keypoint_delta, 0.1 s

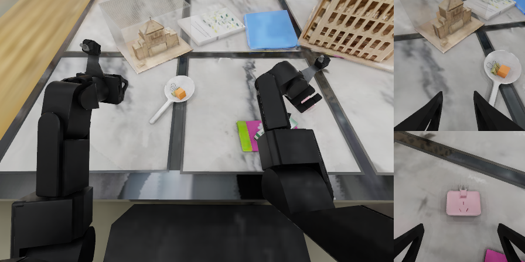R 339 449 402, 64 72 28, 42 -1 -91, 97. L -228 362 373, 15 56 81, 98 0 -18, 41. Base. Camera 515, -1 86 50, 100 1 0

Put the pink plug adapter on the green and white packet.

R502500500499499504502498496 L500500500505500499496500501 B500500500
